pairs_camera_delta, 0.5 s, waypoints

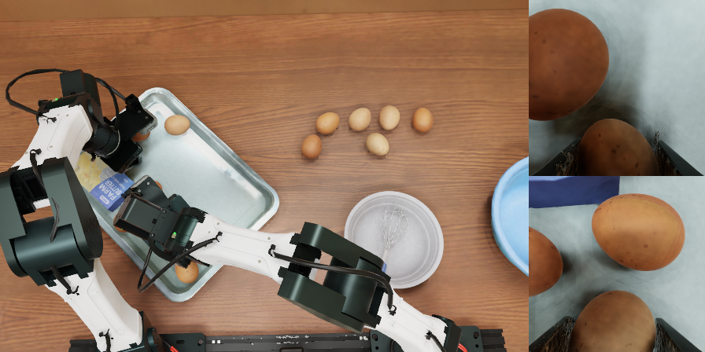R -204 82 900, -35 -9 93, 73 -64 21, 44. L -283 -43 945, 14 21 97, 74 62 -24, 43. Camera 898, -1 -34 -94

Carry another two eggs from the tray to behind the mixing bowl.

R: position x=+0 y=-40 z=-71 rotation rx=+1.8 ry=-3.8 rz=+2.6 grip=-4 | L: position x=+11 y=-43 z=-60 rotation rx=+4.7 ry=-0.7 rz=+0.7 grip=-4
